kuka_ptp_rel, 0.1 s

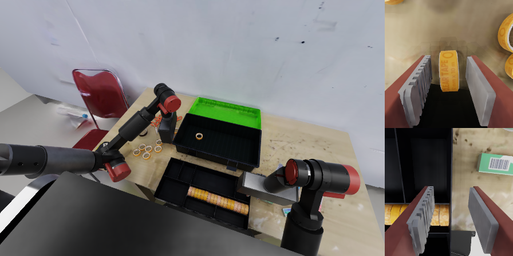R joints 116 -117 -106 -107 -25 130 8, 318 -131 83, 14 0 -99, 0 -100 0, 29. L joints -118 -95 125 -93 -14 118 -142, 483 252 34, 0 0 -100, 98 20 0, 27. Torso joints 425. Base. Head 18 52. Camera 106 18 660, 59 20 -78, 30 -95 -1

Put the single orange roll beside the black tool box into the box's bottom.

R: GRIP(28.4)
L: PTP_REL {A1 0.15, A2 0.05, A3 0.04, A4 0.13, A5 0.06, A6 -0.28, A7 0.00}
L: GRIP(28.0)
